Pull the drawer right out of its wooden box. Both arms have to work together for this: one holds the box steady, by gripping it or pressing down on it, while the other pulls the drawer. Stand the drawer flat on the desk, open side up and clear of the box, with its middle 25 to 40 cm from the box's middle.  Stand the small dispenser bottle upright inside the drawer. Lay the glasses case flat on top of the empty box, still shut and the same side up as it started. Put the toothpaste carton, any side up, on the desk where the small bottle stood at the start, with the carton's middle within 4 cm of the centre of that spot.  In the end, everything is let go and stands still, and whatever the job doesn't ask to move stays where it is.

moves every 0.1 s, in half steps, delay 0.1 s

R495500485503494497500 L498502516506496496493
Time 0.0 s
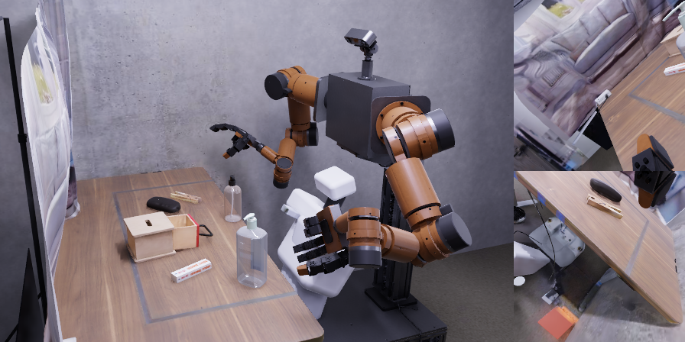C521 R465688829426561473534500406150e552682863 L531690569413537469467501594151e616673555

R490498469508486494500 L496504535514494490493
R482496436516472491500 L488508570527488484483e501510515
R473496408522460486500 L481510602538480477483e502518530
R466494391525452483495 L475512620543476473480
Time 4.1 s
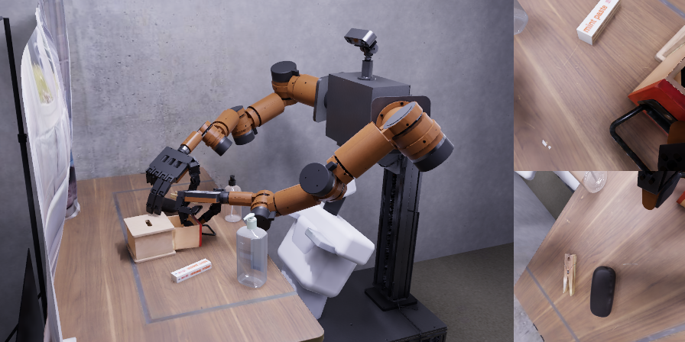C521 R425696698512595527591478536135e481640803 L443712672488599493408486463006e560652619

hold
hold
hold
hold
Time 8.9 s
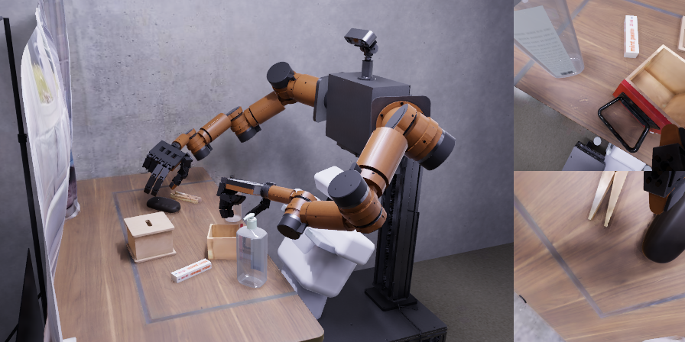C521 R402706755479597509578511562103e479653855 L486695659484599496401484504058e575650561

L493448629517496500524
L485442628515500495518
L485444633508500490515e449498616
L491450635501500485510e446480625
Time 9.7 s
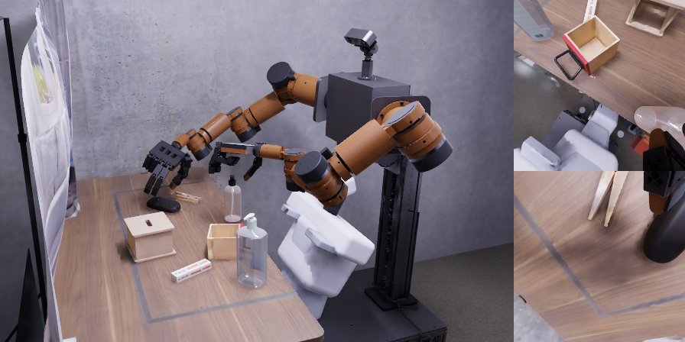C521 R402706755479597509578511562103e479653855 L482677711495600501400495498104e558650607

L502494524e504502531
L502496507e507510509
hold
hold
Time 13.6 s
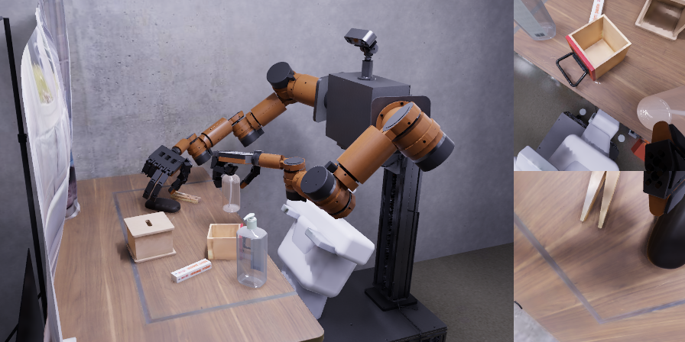C521 R401712754479597511580511559102e482658849 L479682697494600502400494493057e564657598

R502548501 L489456380506488496500
R501542498e514520465 L489468375501488496500
R501532496e512518466 L488480371496488499500
R500518487498500499481 L490490382494490498500
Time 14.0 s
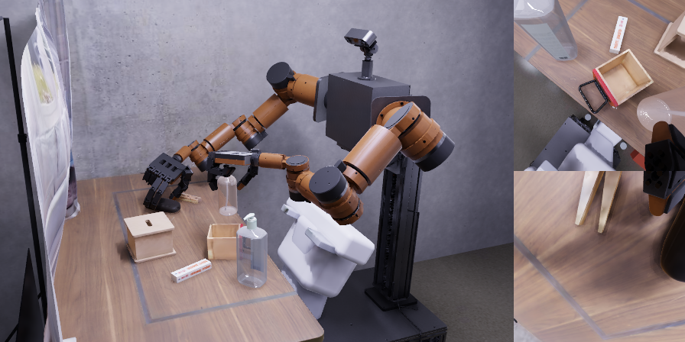C521 R401721754479597512581510558102e485663845 L477674669495600504401496485057e565651577

R501510479498500499481 L493498394492490497500
R500508487 L493512428494492498500
R501506498 L495524460e512484472
R499504497500500500471 L498540480e511500487
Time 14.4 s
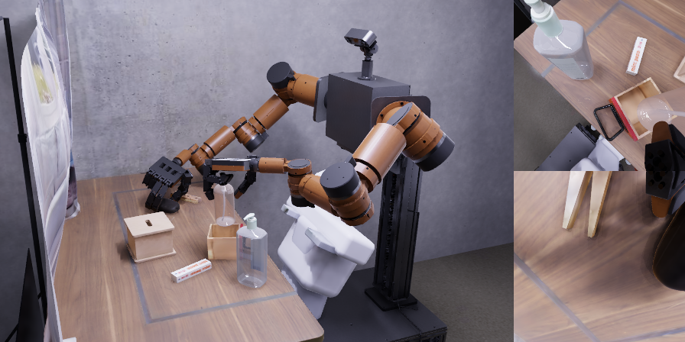C521 R401724752480597511581511557083e486664840 L476675651497600500402497479057e569646564

R500502494500500500471 L499550491
R499500496500500500490 L503572499
R498502499500500500505 L502590501
R500490500 L501582498
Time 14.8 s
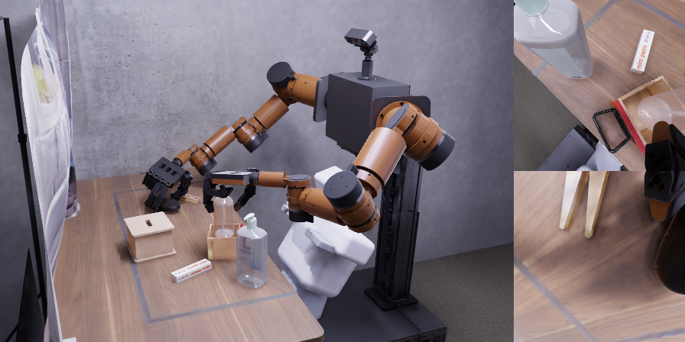C521 R401724751480597511581511557057e485663840 L475687649496600500402496479057e574652565

R501480498 L503566499
R500464500 L503546499
R499448502 L501530498
R499458504e498500518 L501514498
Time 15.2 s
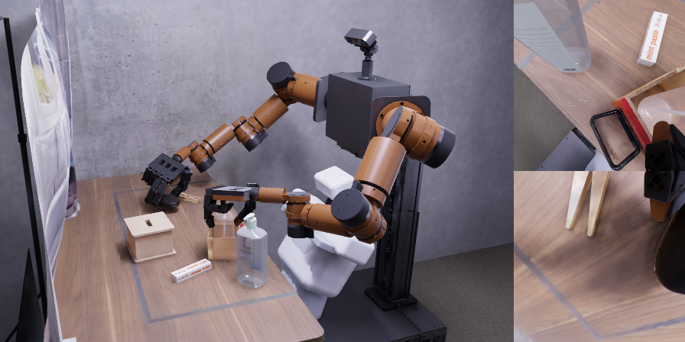C521 R401718751480597510581510557057e485663843 L476700649497600500402497479058e580662569

R499474502e502504507
R496484499
hold
hold
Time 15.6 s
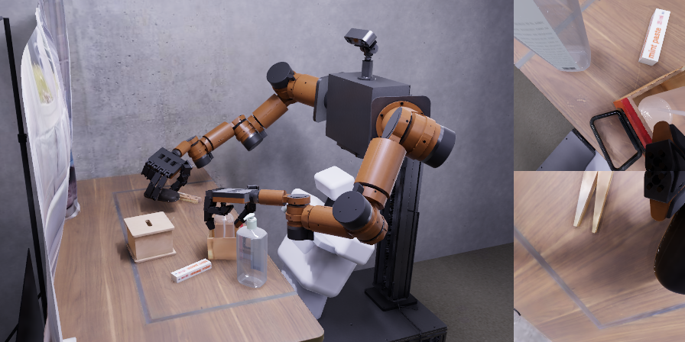C521 R401713751480597511581511557057e484662846 L476701649497600500402497479058e581663570

hold
hold
R515500493504502499500 L500500500500500500528
R531498483509502499500 L500500500499500502528
R565494466516506497500 L506496494499500502528
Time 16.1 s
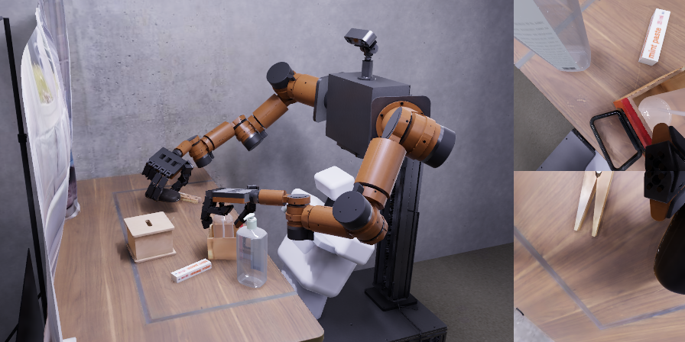C521 R404713750480597513582509557057e484662847 L476701649496600500402496479081e581663570

R593492452523512495500 L513494488500500500520
R612490442524514493500 L509484493498500499505
R617488439523520495500 L503474499
R613486442516532497500 L499442502
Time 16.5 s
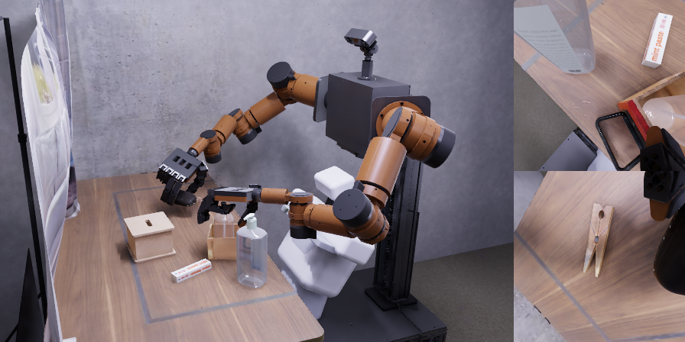C521 R425711738489595530588495546057e479654847 L477698647497600499402497478105e580660566

R618482435506542496500 L499418502
R629492427493548502500 L497414503
R635502424487556508500 L497422501
R630520431487554514500 L500428517503500503500
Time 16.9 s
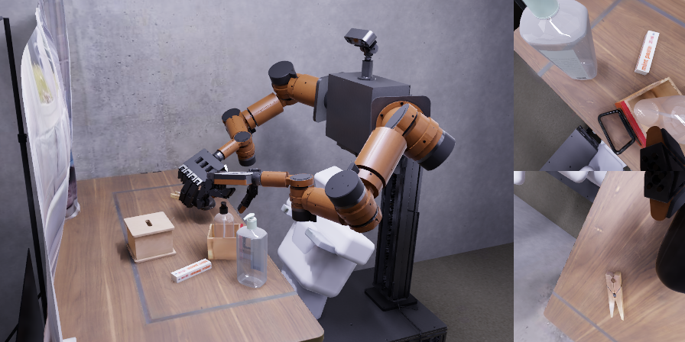C521 R450708725501595532599495510057e481651824 L478683647497600499402497478104e573649562

R628528432486552521500e666552342 L502428530
R597530451492538518500e652528380 L502440554501496503500
R572530464495524513500 L501446575501492504500
R538538482499512508500 L504464561499494502500e457480555
